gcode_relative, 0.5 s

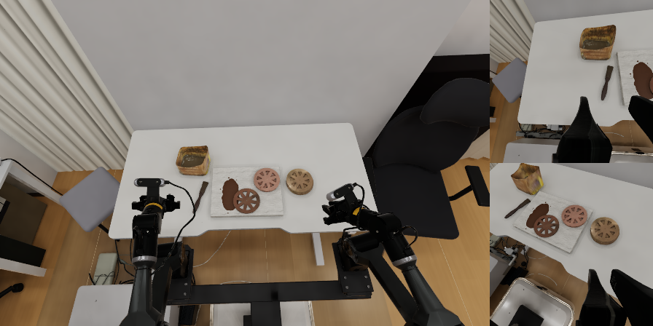R 127 -226 317, 54 36 -76, 45 -89 -11, 22. L 175 344 341, 66 14 -73, 3 -99 -16, 52. Camera -189 45 1166, 51 1 -86, -3 -100 -3

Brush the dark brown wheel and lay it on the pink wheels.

T1 G91 G1 X18.3 Y42.9 Z-34.5 A1.5 B12.4 C6.7 S21.9
T2 G91 G1 X46.4 Y8.5 Z-39.7 A3.3 B2.6 C-3.3 S51.8
